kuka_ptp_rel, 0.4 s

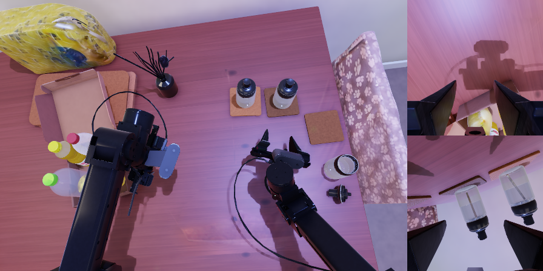R joints 28 114 60 28 29 35, 493 -134 81, 92 -5 -38, 20 92 34, 79. L joints -14 125 128 -92 1 95, 405 214 170, 3 0 -100, -95 30 -3, 50. Camera 298 -5 851, 25 12 -96, 1 -99 -12

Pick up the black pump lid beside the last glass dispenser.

R: PTP_REL {A1 -1.12, A2 -7.92, A3 -3.57, A4 -10.54, A5 -0.20, A6 10.44}
L: GRIP(49.6)
